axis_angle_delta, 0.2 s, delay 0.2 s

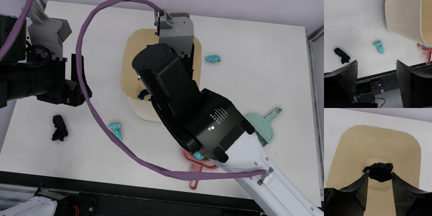R 385 21 300, 85 15 -50, 18 -98 0, 43. L 308 230 289, 51 -22 -83, -16 -97 16, 73. Camera 153 16 746, 28 2 -96, 11 -99 2

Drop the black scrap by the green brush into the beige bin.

right position: 0.0 0.0 0.0; gripper: 7.2
left position: 0.0 0.0 0.0; rotation: -0.27 0.49 -0.83 0.3; gripper: 7.4
